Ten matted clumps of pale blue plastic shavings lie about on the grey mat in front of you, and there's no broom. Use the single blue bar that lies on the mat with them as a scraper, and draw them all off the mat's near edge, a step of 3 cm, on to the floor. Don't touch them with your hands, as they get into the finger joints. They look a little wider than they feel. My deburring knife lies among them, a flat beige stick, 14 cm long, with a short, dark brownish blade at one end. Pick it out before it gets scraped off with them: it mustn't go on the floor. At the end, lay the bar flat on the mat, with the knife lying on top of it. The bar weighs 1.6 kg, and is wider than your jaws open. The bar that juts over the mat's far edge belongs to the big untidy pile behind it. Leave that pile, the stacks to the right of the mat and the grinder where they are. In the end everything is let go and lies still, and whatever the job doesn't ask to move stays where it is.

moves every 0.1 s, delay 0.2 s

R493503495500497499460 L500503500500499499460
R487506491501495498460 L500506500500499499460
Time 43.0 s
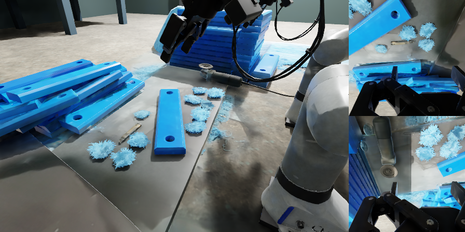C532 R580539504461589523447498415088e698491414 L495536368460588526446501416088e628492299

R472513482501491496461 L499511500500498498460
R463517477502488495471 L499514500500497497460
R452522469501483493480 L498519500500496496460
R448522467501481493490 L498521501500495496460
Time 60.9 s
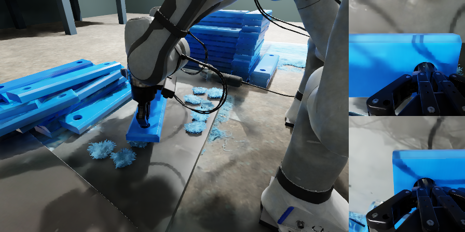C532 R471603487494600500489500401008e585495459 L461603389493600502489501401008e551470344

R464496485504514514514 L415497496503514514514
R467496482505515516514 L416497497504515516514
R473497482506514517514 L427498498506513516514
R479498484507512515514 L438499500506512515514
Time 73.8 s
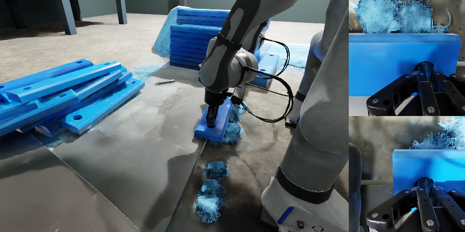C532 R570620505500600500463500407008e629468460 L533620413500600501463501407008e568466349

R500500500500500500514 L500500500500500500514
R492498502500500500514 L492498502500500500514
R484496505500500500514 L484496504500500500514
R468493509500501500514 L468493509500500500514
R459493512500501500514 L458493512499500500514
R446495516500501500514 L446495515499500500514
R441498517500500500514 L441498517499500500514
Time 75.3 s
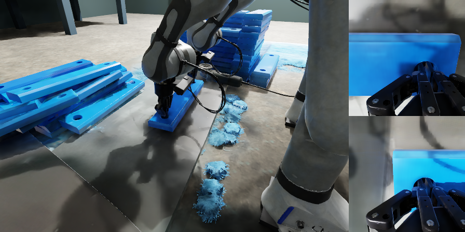C532 R521619518500600500463500407008e600482466 L484618427500600501463501407008e543476359

R500504501500500500514 L500505500500500501514
R500500500500500500514 L500502500500500500514
R500499500500500500514 L500501500500500500514
R500499500500500500514 L500501500500500500514
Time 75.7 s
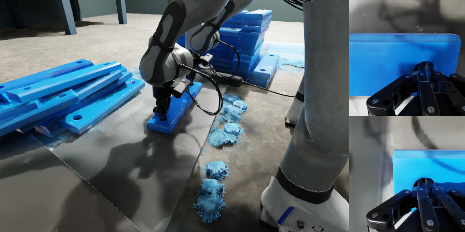C532 R520621519500600500463500407008e598484467 L484620427500600501463501407008e541478360

R500499500500500500496 L500501500500500500496
L500500500
R500498500
R500498500
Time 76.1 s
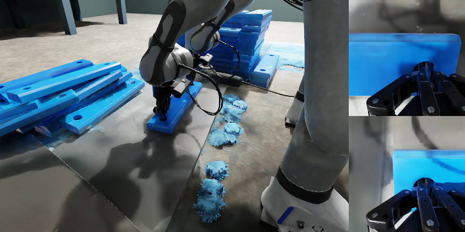C532 R520621519500600500463500407008e598484467 L484620427500600501463501407008e541478360

R502501499 L503502499
R501505500 L502502499
R500503500
L500500500
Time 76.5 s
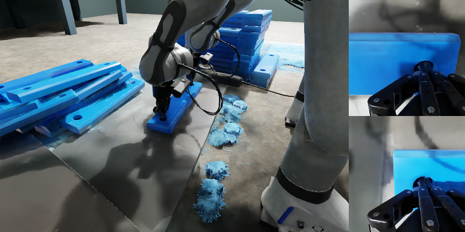C532 R520620519500600500463500407004e599484467 L484620427500600501463501407004e541478360

R500500500
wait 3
R500494500 L500491500
R500487500 L500482500
R501475500 L501462498
R501468500 L502450496
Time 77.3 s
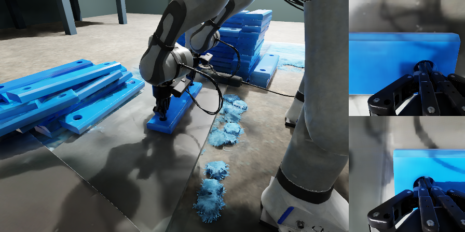C532 R520619519500600500463500407004e600483466 L483617427500600501463501407004e544476358

R498469502500498499497 L504441485501500503496
R495475505500495499514 L507440475502500505514
R488486510500492499500 L511445462503500507500
R483492514500489500500 L513449456504501508500
